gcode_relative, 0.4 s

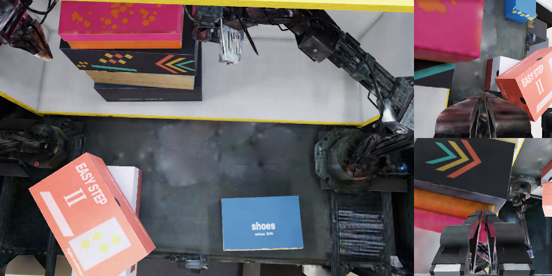R 201 6 392, 12 74 -66, -98 -3 -21, 0. L 146 321 383, -37 -44 -82, -88 -11 45, 0. Camera -147 -29 989, 20 1 -98, 4 -100 0

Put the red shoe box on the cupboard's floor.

T1 G91 G1 X-34.5 Y10.5 Z-11.0 A1.1 B2.7 C4.4 S0.0
T2 G91 G1 X-56.0 Y-9.1 Z-10.3 A10.6 B1.8 C0.5 S0.0
